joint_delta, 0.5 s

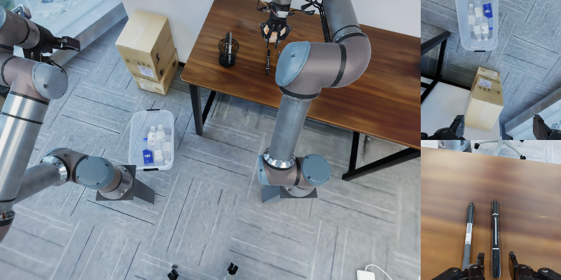R joints 86 -61 66 -69 -88 5, 579 -304 58, -43 6 -90, 15 99 -1, 34. L joints 72 -126 111 -103 -81 -16, 378 472 267, 49 0 -87, -1 100 -1, 87. Camera -201 -16 909, 35 0 -94, -1 -100 0

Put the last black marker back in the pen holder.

R502504550445501502501 L500500500500500500501
